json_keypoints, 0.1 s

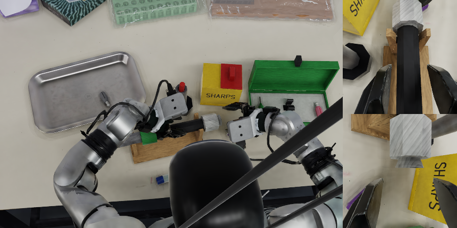R 333 -118 60, 49 61 -63, 74 9 66, 55. L 318 5 78, 10 -70 -71, -99 -14 -1, 39. Camera -104 74 908, 48 -5 -87, -11 -99 0
{"right": {"points": [274.7, -190.8, 134.9, 305.2, -121.3, 34.6, 361.0, -114.5, 84.5]}, "left": {"points": [305.8, 89.0, 163.0, 288.5, 1.3, 77.6, 347.3, 9.4, 78.0]}}

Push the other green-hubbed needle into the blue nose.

{"right": {"points": [274.9, -178.2, 128.9, 313.4, -105.3, 37.0, 357.0, -102.7, 76.0]}, "left": {"points": [303.6, 92.7, 173.4, 286.1, 4.2, 88.8, 345.2, 12.4, 89.1]}}
